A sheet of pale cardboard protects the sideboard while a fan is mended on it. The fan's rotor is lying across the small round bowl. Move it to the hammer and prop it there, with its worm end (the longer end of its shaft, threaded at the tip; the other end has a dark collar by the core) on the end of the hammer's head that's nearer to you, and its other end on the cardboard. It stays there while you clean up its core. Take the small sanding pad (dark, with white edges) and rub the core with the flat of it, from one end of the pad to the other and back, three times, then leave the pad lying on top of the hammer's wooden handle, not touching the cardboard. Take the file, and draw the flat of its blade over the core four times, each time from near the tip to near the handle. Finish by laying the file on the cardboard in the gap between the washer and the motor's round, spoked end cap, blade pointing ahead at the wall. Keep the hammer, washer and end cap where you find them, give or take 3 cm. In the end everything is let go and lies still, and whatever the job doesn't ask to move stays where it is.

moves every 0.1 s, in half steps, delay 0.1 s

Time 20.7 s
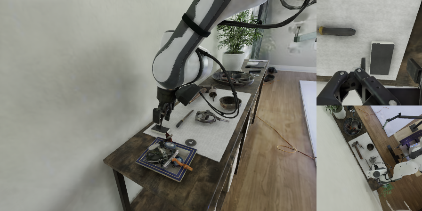C527 R494595390484598508448499414067e574463320

R489504513505508503500
R492504512505506503500
R495504506
R498502504
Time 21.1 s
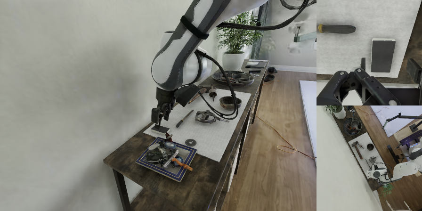C527 R493595391483598511446500416067e573464319

hold
hold
hold
hold
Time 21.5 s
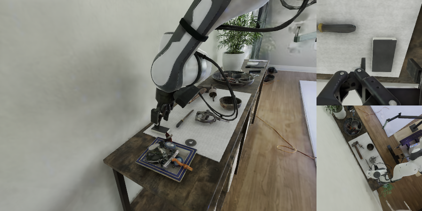C527 R493596392483598512445500416067e572466319

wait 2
R499520502
R496540505
R493548505
R490550506
R490536506
R491520505
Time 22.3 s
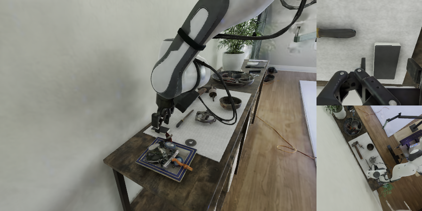C527 R493602392484598512445501417067e571468320

R491508505
R492502503
R495500502
R495502502
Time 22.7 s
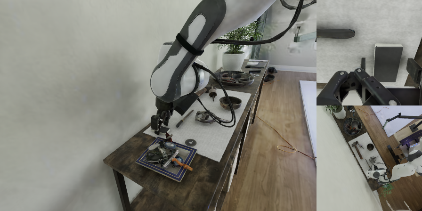C527 R492602392484598512445501417067e570469321

R497502501496498503460
R499502502499498502460
R499502502499498502460
R500502500500498500460
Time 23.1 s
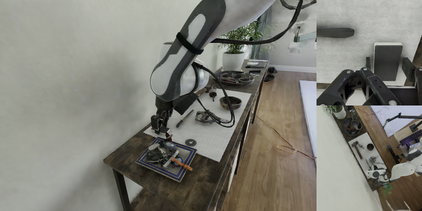C527 R492603393483598511445500417043e571470321

R499500497500498500460
R499500497500500500463
R499500497500500500463
R501500498500500500463
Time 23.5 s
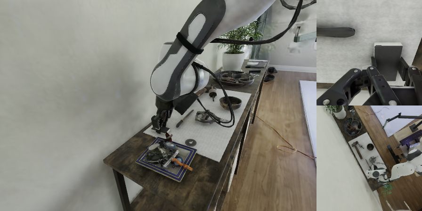C527 R492603393482598511445500416038e571469321

R500458500502508501490
R500414500503516504490
R522384515505528504490
R545368526505538504490
R576400532503542504490
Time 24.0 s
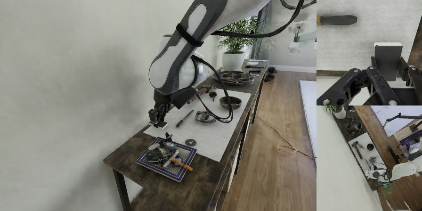C527 R490592397480597516438501421038e572465320

R596438535501540503490
R605472535499538502490
R603490541501536503490
R597494542503536504490
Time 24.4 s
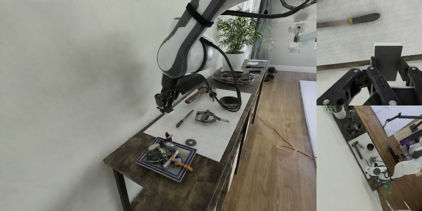C527 R504585407481596522424500434038e576460318

R592494544503534504490
R591490546503534504490
R588488547505534504490
R587486546505534504490
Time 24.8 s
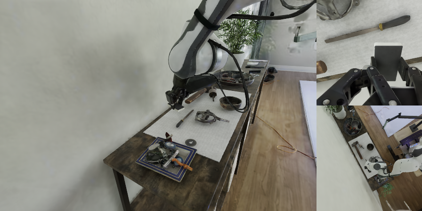C527 R515586416484595528416501446038e578459320

R587486546505534504490
R586488548505534504490
R584490547505534504490
R585492550505534504490
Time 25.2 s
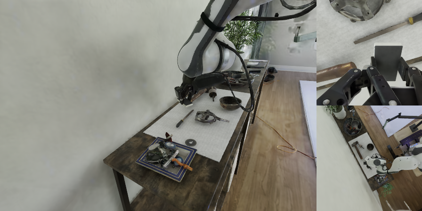C527 R527586425487594533409501459038e579459322

R584494552505534504490
R583496553505534504490
R582498555505534503490
R581500557505534503490
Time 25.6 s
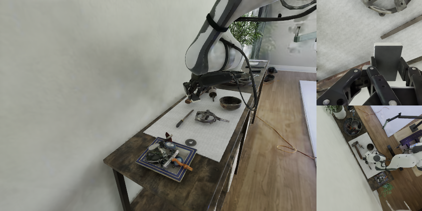C527 R537585433490593536404500472038e580460324

R579500558508534502490
R578500560508534502490
R576500563508534502490
R572500563508534502490
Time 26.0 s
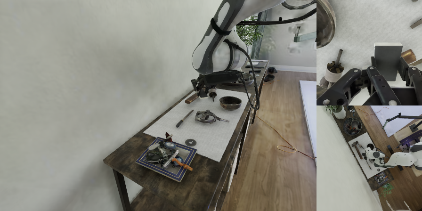C527 R550586441495591540401501486038e580462327

R572500568508534502490
R568500566508532502490e497528525
R561500563508530502490
R550500553506524501490
